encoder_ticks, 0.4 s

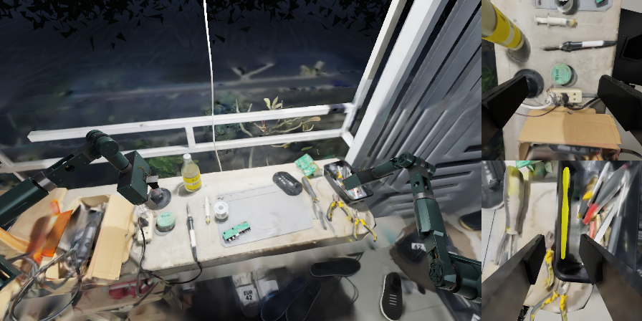R joints -62 77 107 -58 21 73 -44, 708 -451 92, 36 18 -91, 36 -93 -5, 39. L joints -123 -66 135 -90 -48 86 37, 587 307 188, 6 -25 -97, -98 -22 0, 80. Torso joints 80. Base. Camera 107 1 847, 71 0 -71, 0 -100 0
1346,2928,3264,1385,2287,2880,1547,39,648,1300,3579,1024,1497,3029,2468,80,80,0,0,2048

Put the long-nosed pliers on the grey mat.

1186,2961,3393,1147,2283,2996,1480,40,648,1300,3579,1024,1497,3029,2468,79,80,0,0,2048
